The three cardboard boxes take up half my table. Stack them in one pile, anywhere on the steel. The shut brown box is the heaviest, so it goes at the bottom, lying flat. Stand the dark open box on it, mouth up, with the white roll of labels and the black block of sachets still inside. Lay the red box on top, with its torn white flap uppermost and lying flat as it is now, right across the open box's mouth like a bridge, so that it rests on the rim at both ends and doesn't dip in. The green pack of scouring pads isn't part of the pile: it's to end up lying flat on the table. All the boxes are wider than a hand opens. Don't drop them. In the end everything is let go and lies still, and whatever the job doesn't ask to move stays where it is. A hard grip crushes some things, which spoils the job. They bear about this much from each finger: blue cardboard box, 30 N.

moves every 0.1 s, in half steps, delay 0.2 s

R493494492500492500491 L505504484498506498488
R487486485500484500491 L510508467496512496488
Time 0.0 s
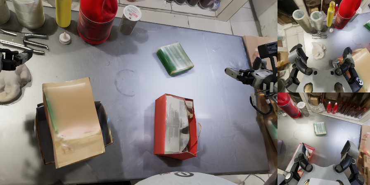C564 R630647342471559575593500536121e672646230 L458643328513560579599500484120e444650213

R476472470498468498470 L521520428492524495460e487478431
R467460458498454498474e528458504 L529528398487534491465e486470407
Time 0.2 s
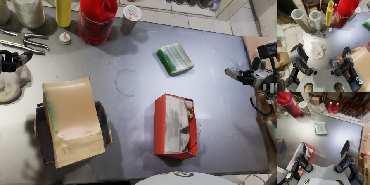C564 R628646340466559573591500542113e673646230 L459644325518560578598498479110e444649210

R465448454500450496460e537440508 L528536380482540493460
R465450450498448496471 L532538378482542493460
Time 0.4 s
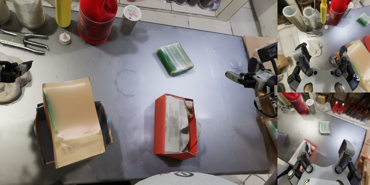C564 R624642336454560565582501557091e675642230 L463646316530562572594493467081e444648203

R463450448498446496460 L537536387482544495460e489456429
R463446452500446496469e537406518 L539534395480544495460e474436440
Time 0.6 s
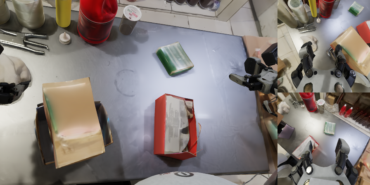C564 R619637330442561554569501572066e678637231 L467649303543566562587488452055e443645195

R455454451500448494460e539390513 L542536405476546498465
R450464447499452492473 L545536415476548498478
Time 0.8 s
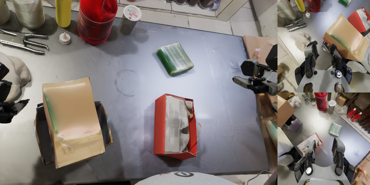C564 R615631324432561541553500585042e682628233 L472652292554568550578482440027e442640189

R436474444500458494477 L538526441480540499487e456430501
R428478443500462496489 L529520460484530501500e454426507
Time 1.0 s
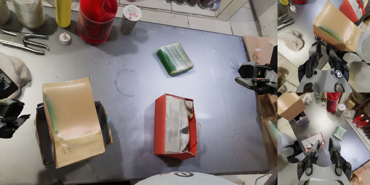C564 R609627318427562529536500593018e685617234 L477655283562571534566476429004e438634187

R414496438498466494489 L515514477490516503500
R408512436497472492495 L505506492496506502500
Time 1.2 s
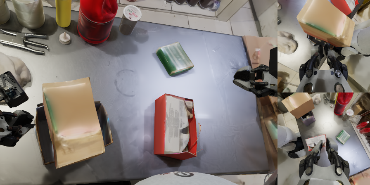C564 R601624313424562519523499597005e686603235 L480657279565572523558472423000e435629188

R398532439497476492500e476410536 Le488468495
R390538447498478496500 Le486460493
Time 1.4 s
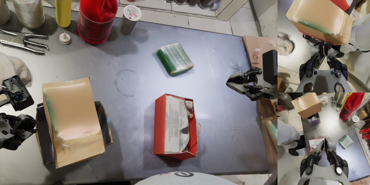C564 R592624307423563511513499599000e685590236 L481658278565573520556471423000e433625188

R389552455498478496500 L498504496
R389564463498480496500 L498504498
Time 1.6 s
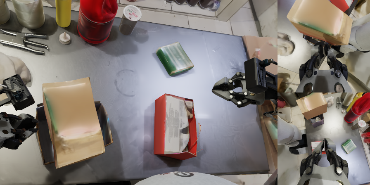C564 R581627302423564506507498600000e682581241 L481658279565573521556472422000e432623188

R390574471498480496500 L500500500e492470495
R390580475498482496500 Le490462495
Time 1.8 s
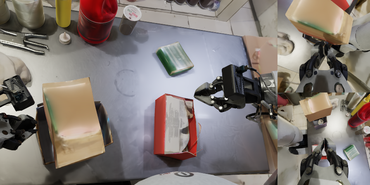C564 R570632300423564502501498600000e676574249 L481658278565573520556471422000e431621188

R390582479498482496500
R390582479498482496500
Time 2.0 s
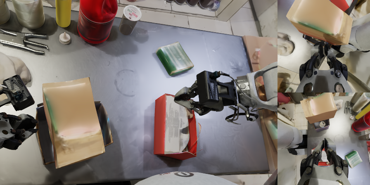C564 R558639298424565498495498600000e668569259 L481658278565573520556472422000e431619188

R391582481498482498500
R391580481498482498500 Le494474496
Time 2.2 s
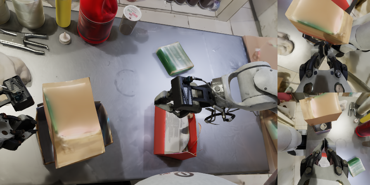C564 R547647297425566493489498599000e658568270 L481658278565573520556471422000e430618187

R411564486498486498500 Le494474496
R431548488498490500500e433536548
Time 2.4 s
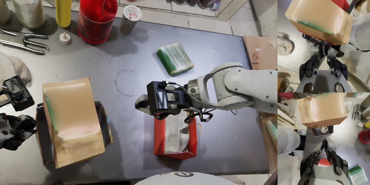C564 R537655295426566489483498599000e647570279 L481658279565573521556472422000e430617187

R466524494e470524524
R488508495
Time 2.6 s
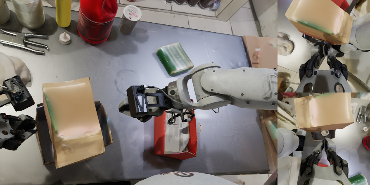C564 R530660294426566486480499598000e640573285 L481658278565573520556471422000e430615187

hold
hold
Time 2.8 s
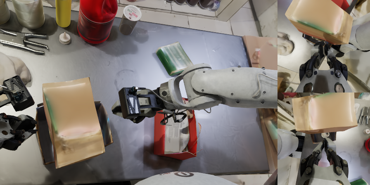C564 R529661294426566485479499598000e638574286 L481658278565573520556471422000e430615187

hold
hold
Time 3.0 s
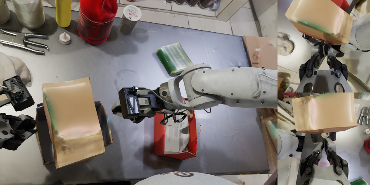C564 R528661294426566485479499598000e638574286 L481658278565573520556471422000e430615187

hold
R496506500 L506508502
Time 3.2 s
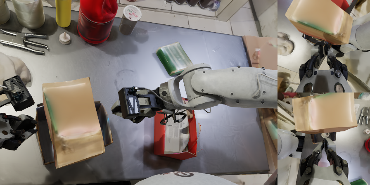C564 R528661294426566485479499598000e638574286 L481658278565573520556471422000e430615187

R492514499 L510516503
R484526495 L516526503502498500500
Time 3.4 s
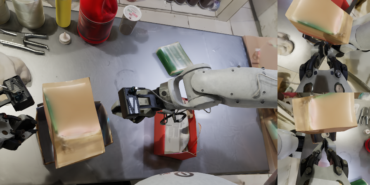C564 R528661294426566485479499598000e637574286 L481659279565573520556472422000e429615188

R480534493 L518530505
R486524493 L514520501
